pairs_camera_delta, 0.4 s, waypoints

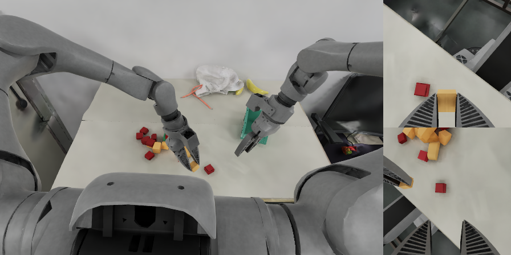R 191 86 811, -37 69 62, 75 -17 64, 51. L 5 144 847, 30 76 58, -75 56 -34, 30. Camera 821, 3 -67 -74

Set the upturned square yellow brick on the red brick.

R: position x=-24 y=+2 z=-2 rotation rx=-2.5 ry=-3.0 rz=+6.6 grip=+1 | L: position x=-6 y=-7 z=-7 rotation rx=-3.4 ry=+2.0 rz=-6.7 grip=-30
